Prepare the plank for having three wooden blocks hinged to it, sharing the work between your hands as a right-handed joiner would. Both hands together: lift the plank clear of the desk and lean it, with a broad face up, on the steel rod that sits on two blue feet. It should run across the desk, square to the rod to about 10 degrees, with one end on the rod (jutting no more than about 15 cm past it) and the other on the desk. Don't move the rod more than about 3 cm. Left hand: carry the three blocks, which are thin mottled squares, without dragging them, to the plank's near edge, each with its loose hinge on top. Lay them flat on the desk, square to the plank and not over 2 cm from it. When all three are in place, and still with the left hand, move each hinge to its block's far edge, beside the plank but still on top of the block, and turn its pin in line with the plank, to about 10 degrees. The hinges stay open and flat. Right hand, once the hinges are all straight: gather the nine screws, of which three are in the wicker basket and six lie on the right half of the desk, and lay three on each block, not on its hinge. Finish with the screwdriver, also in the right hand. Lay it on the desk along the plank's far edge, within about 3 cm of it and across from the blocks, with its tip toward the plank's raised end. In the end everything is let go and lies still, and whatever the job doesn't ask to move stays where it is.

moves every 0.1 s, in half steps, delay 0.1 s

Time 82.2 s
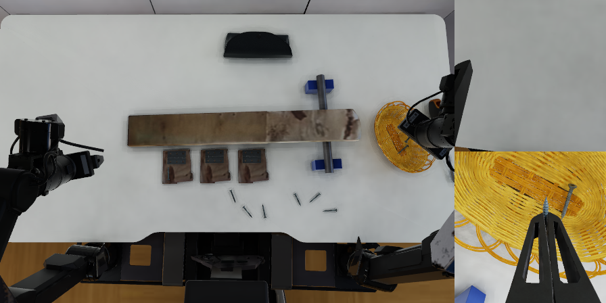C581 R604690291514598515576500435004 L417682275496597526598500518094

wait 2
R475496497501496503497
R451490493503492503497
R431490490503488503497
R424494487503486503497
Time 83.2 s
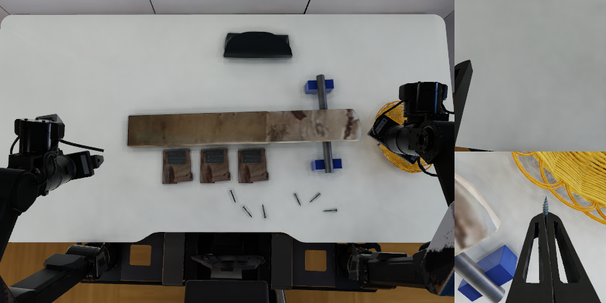C581 R582688288508598520583505444004 L417682275496597526598500518094

R424504487503486503497
R424504487503484503497
R424506487502484505497
R426508488502486505497
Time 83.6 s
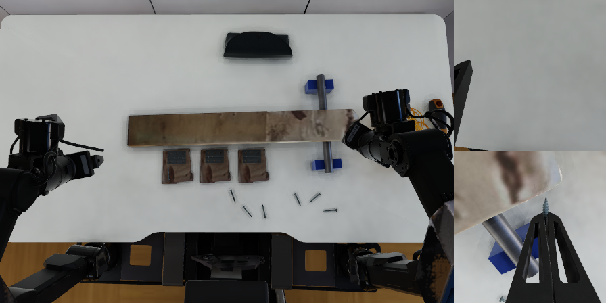C581 R568689287503597523587508452004 L417682275496597526598500518094

R426510486502486505497
R426510486501486503497
R424512485501486504497
R424512487501486504497
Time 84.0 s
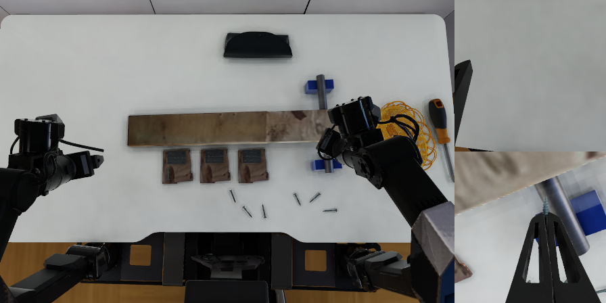C581 R556689285498597525590512458004 L417682275496597526598500518094

R426514486499486502497
R426516488499486502497
R424516487501486504497
R425514490501486504497
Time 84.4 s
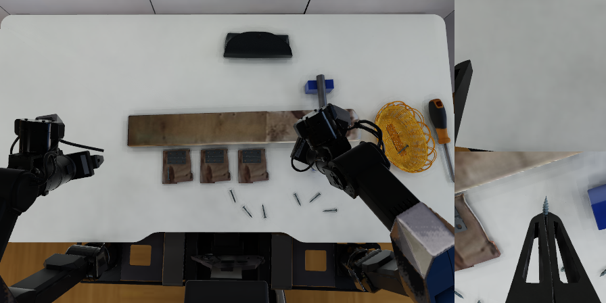C581 R540692282493597525593515467004 L417682275496597526598500518094

R425512490501486504497
R425514490501486503497
R423516489499486502497
R424516487499486504497
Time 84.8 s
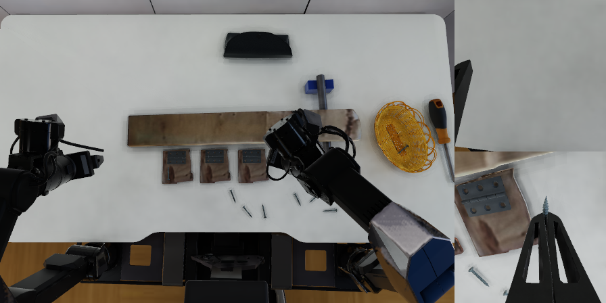C581 R526693280488596525595519476004 L417682275496597526598500518094

R423516489499488504497
R426516488499488502497
R424518487499486502497
R424520487499486504497
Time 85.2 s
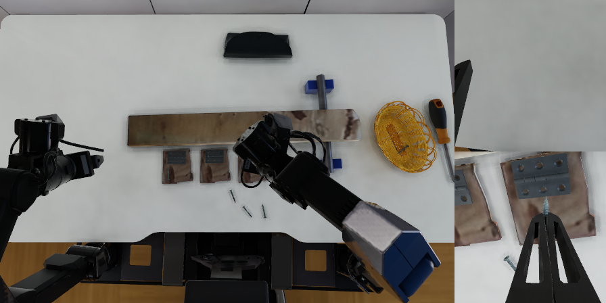C581 R514694278483595525596521482004 L417682275496597526598500518094

R423518489499488504497
R426518488499488502497
R426520488499488502497
R426522486497488501497
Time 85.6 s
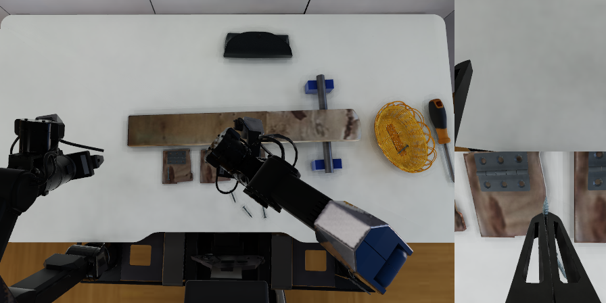C581 R498695277477594525596526492004 L417682275496597526598500518094

R426522486497488501497
R426524486497488501497
R426526486497490501497
R426526486498494499497
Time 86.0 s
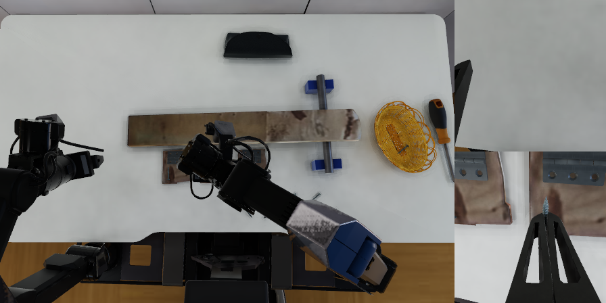C581 R484697275472593523596529499004 L417682275496597526598500518094

R427530484
R427532484
R438544488
R448554490
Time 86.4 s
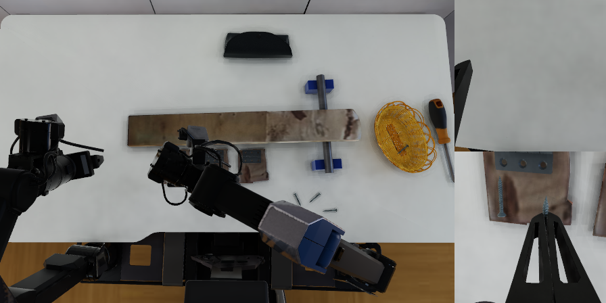C581 R470698272471593523595530500004 L417682275496597526598500518094

R473556492496500494497
R487548495
R496530499499500497514
R498514499500500500508
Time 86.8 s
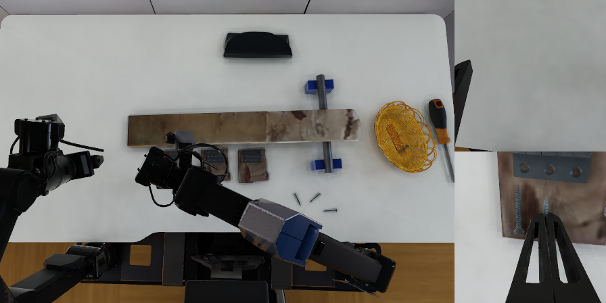C581 R466705272472594521596528500005 L417682275496597526598500518094

R501506496498500499505
R501498498
R511474500
R519452501
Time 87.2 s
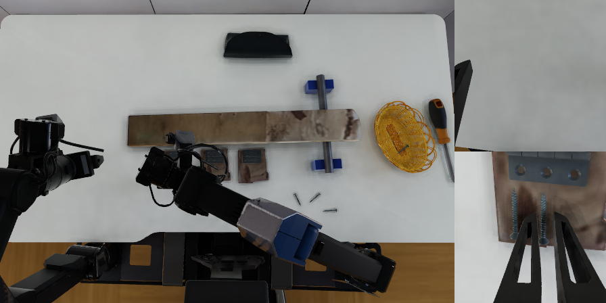C581 R467706272474594521596527500012 L417682275496597526598500518094

R528434504502500501504
R532430505
R523456506
R509478505
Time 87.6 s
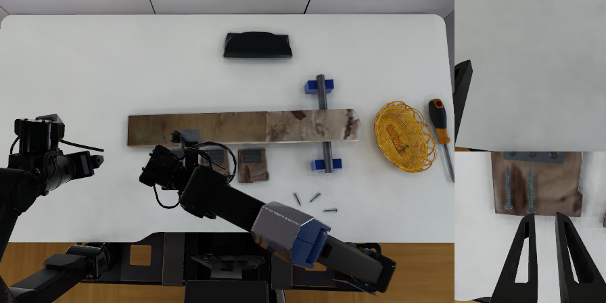C581 R472696271474594521596527501015 L417682275496597526598500518094

R503496503
R503502503
R503504503
R503504503
hold
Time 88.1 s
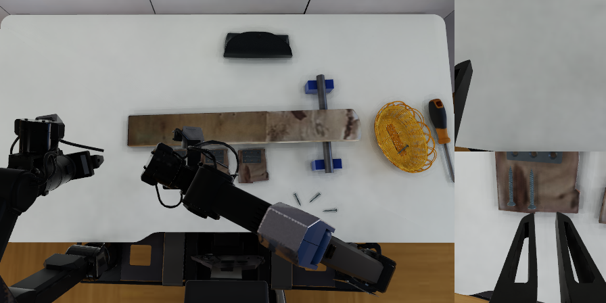C581 R472694272473594522596528501015 L417682275496597526598500518094

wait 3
R506500507500502500500
R521498525501506498500
R547494551501510496500
R576486579501514496500
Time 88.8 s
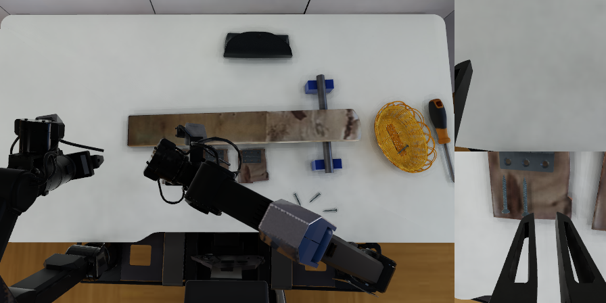C581 R476694276475594522596526499015 L417682275496597526598500518094

R603482597502520494500
R629478607503526492500
R655476606503528492500
R679476599503530492500
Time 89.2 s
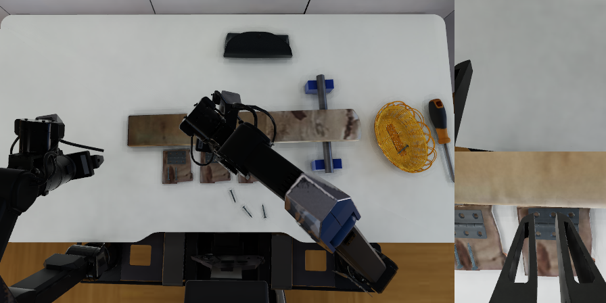C581 R499693295484595525597520486015 L417682275496597526598500518094

R697472589503534492500
R709470568501536492500
R720472546502536490500
R720476521500536489500
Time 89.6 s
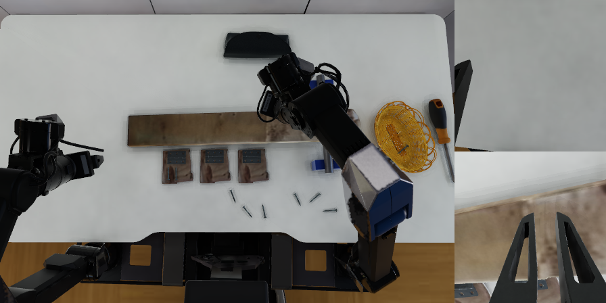C581 R538690309496596526593513466015 L417682275496597526598500518094

R715478495498536493500
R703480474498534493500
R689482454496534492500
R669484440496532494500
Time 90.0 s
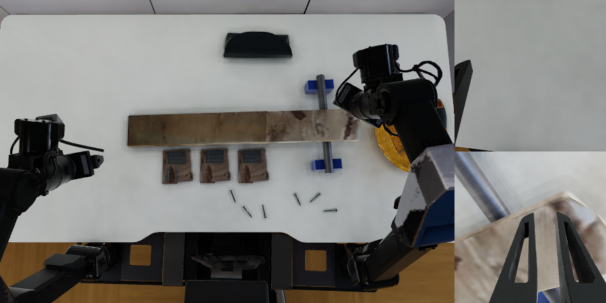C581 R573688307506597523586507449015 L417682275496597526598500518094

R646488432498530495500
R622492428497528497500
R597492431497524497500
R575494440499518497500
